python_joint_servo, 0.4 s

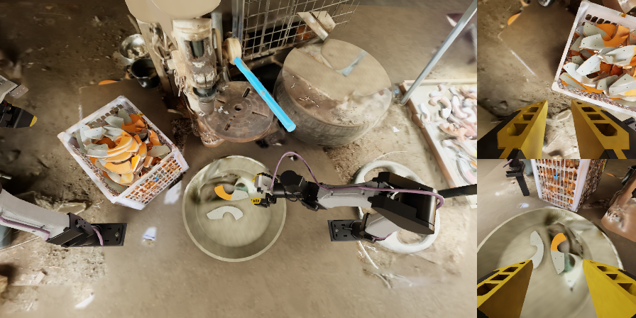R joints 63 108 37 37 -16 -10, 158 -95 173, 12 83 -54, 99 -15 0, 72. L joints 30 107 113 -85 17 54, 354 647 374, 32 -17 -93, -44 -90 1, 33. Camera 8 13 927, 35 -6 -93, -2 -100 6
right.servo_j([1.092, 1.886, 0.650, 0.645, -0.281, -0.177])
right.gripper.move(0.072)
left.servo_j([0.525, 1.868, 1.973, -1.475, 0.305, 0.941])
left.gripper.move(0.033)

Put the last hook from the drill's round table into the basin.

right.servo_j([1.086, 1.870, 0.643, 0.643, -0.290, -0.186])
right.gripper.move(0.073)
left.gripper.move(0.034)
